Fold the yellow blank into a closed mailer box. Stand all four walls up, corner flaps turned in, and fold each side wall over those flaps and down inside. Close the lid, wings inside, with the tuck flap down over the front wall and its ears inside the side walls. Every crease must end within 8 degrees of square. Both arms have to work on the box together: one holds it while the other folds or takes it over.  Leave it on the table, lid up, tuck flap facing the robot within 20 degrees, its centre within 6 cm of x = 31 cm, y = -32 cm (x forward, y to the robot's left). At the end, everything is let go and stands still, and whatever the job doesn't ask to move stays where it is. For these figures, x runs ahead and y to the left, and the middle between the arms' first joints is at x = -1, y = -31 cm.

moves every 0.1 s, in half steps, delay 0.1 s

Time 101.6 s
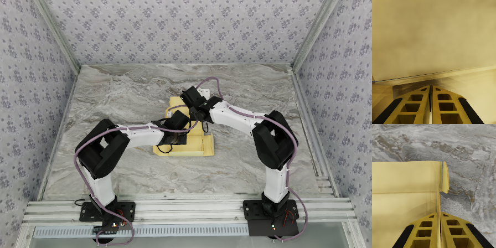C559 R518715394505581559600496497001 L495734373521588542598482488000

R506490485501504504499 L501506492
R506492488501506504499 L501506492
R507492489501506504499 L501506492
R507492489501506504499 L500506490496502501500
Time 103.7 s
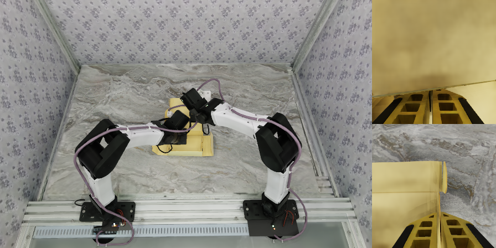C559 R519714391504581559600498495001 L495734373521588543598482489000

R504504505502498499523 L500508490493502501500
R507508502501498494517 L500506490494502499500
R518528494493496485500 L500506490494502499500
R521540488489496480500 L500506490494502499500
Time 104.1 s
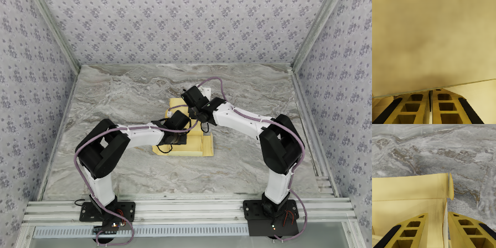C559 R516709393498578563600507495023 L495734373521588543598482489000

R523540487489496480500 L500506490494502499500
R521538488488496482500 L500506490494502499500
R518532491489498483500 L500506490494502499500
R515520493492500486500 L500506490494502499500
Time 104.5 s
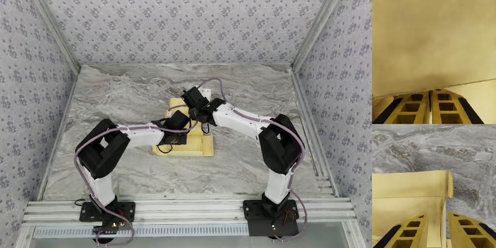C559 R517711392499579562600504496023 L495734373521588543598482489000

R512502496495502491500 L500506490494502499500
R507462502 L500506490494502499500
R503430508 L500506490496502501500
R498404514 L500506490494502499500
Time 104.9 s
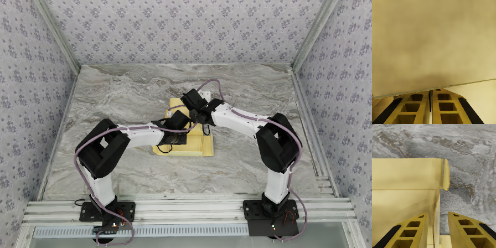C559 R519713390504582557600498497023 L495734373521588543598482489000

R500390516 L500506490494502499500
R505416509 L500506490493502501500
R511444504 L500506490493502501500
R542464495496498514507 L500506490494502499500
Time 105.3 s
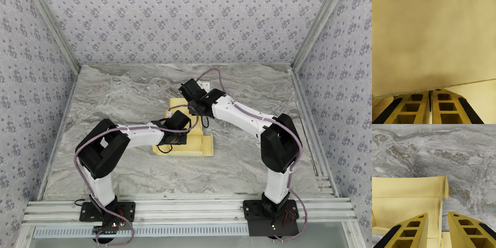C559 R517703392503581558600498497023 L495734373521588543598482489000

R566464493490496529507 L500506490494502499500
R581466477485492545510 L500506490494502499500
R568460467486488557507 L500506490494502499500
R537470450490482564510 L500506490496502501500
